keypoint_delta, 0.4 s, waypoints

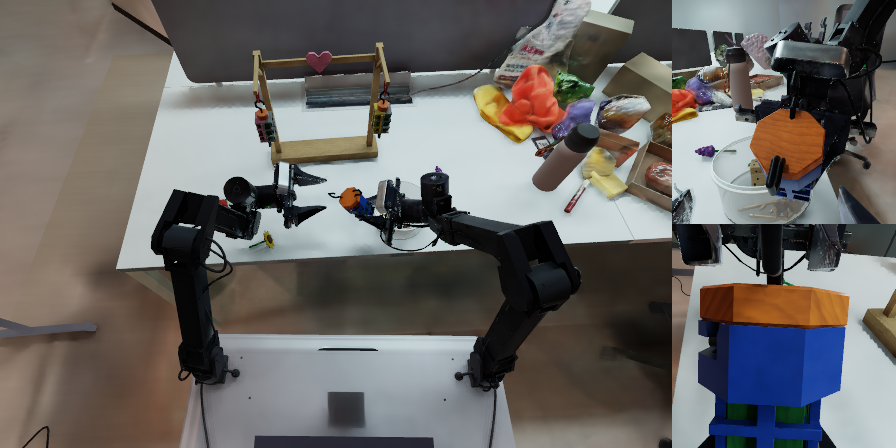R 58 747 453, -93 29 22, 19 -11 98, 38. L -44 695 467, 100 -9 0, 1 4 -100, 70. Camera 865, -1 87 48, 100 1 0

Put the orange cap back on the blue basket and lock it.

R483490490524468610521473531 L517500470514475570461502570
